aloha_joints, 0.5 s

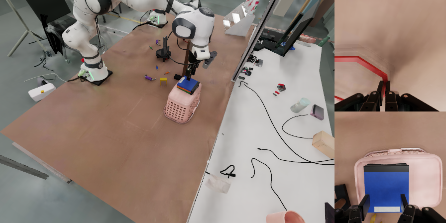R joints 6 32 0 -78 0 109 13, 707 -442 258, 0 0 -100, -10 -99 0, 56. L joints -27 25 -8 -126 21 124 12, 379 320 36, -20 41 -89, -89 -45 0, 7. Camera 861 -1149 871, -22 54 -81, 89 44 6
[-0.479, 0.437, -0.148, -2.206, 0.370, 2.168, 0.209, 0.08, 0.107, 0.556, 0.006, -1.354, -0.002, 1.902, 0.220, 0.64]

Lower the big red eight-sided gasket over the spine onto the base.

[-0.524, 0.231, -0.278, -2.236, 0.276, 2.110, 0.343, 0.00, 0.107, 0.556, 0.006, -1.354, -0.002, 1.902, 0.220, 0.64]
